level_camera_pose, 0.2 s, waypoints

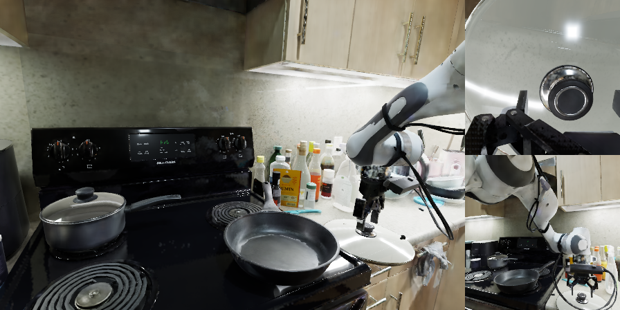R 451 368 711, 0 100 -3, -82 -2 -58, 88. Camera 422, 1 20 98, 100 -3 0
R613592428500600497418498442088

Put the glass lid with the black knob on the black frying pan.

R613593428500600499418499442088
